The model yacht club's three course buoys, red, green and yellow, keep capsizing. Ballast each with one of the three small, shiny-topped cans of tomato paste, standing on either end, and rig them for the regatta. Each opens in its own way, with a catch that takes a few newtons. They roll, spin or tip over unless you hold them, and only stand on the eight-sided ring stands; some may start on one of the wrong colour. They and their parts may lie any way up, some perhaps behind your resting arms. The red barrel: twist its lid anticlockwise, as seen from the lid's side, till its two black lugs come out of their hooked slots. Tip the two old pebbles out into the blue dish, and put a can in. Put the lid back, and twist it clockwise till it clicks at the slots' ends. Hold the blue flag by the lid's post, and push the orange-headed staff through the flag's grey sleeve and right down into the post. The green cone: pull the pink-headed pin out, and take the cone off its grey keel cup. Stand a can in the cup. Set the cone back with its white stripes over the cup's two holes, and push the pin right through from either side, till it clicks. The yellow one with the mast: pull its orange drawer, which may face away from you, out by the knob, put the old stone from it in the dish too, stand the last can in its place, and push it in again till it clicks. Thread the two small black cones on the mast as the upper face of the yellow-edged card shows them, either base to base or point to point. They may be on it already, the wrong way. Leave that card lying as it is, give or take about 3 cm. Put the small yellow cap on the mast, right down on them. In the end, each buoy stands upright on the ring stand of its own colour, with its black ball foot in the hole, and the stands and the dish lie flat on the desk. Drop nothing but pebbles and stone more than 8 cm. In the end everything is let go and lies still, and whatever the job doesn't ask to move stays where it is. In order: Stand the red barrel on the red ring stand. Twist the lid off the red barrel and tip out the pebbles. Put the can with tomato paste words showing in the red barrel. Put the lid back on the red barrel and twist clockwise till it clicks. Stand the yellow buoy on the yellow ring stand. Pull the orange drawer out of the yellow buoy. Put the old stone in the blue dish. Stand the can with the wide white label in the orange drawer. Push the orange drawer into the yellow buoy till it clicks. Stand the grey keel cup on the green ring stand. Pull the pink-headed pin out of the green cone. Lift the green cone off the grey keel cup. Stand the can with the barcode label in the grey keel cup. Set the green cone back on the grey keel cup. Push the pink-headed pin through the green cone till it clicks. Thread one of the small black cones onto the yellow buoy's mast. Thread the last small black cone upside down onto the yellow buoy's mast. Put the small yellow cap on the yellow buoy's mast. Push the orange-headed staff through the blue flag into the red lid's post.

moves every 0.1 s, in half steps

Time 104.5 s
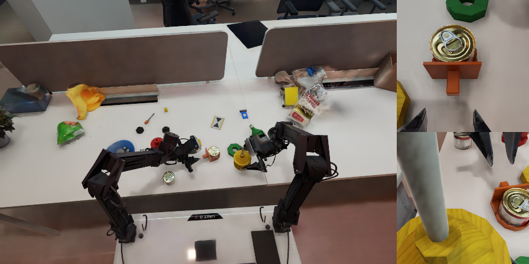C555 R545706353415549482480500598074 L502717366572563529537501407036

L545536520
L541538519500498500500
L531532518
L523524514
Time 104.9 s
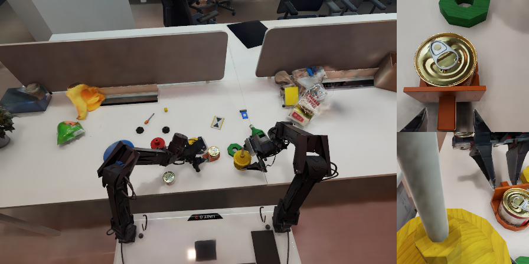C555 R545706353415549482480500598074 L510723368573563528535501406036

L511514509
L504508504
L498506502
L498506502
